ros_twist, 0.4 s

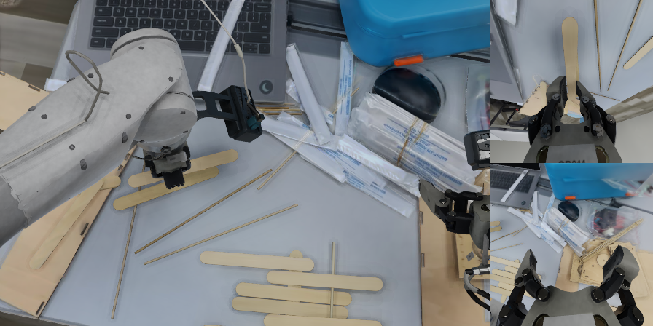R 454 -235 144, 81 13 -58, 16 -99 0, 126. L 494 132 42, 0 0 -100, -96 -29 0, 16. Camera 116 29 1023, 37 1 -93, 2 -100 0

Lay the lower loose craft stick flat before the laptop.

right_twist: {linear: {x: 0.000, y: 0.000, z: 0.000}, angular: {x: 0.00, y: 0.00, z: 0.00}}
right_gripper: {position: 0.126}
left_twist: {linear: {x: 0.076, y: -0.054, z: -0.034}, angular: {x: -0.01, y: 0.00, z: -0.66}}
left_gripper: {position: 0.009}
